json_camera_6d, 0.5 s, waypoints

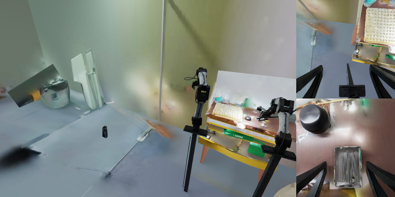R 1189 211 1565, -42 67 61, 61 -30 74, 83. L 522 -92 1497, 21 61 77, 90 19 -40, 98. Camera 866, 0 -91 -42
{"right": {"position": [1.189, 0.211, 1.565], "rotation": [-0.677, -0.680, 0.282, 0.606, -0.297, 0.738], "gripper": 0.083}, "left": {"position": [0.522, -0.092, 1.497], "rotation": [0.384, -0.773, 0.505, 0.898, 0.186, -0.398], "gripper": 0.098}}

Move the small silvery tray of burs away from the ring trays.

{"right": {"position": [1.191, 0.210, 1.566], "rotation": [-0.677, -0.676, 0.292, 0.617, -0.304, 0.726], "gripper": 0.068}, "left": {"position": [0.522, -0.092, 1.497], "rotation": [0.384, -0.773, 0.505, 0.898, 0.186, -0.398], "gripper": 0.098}}
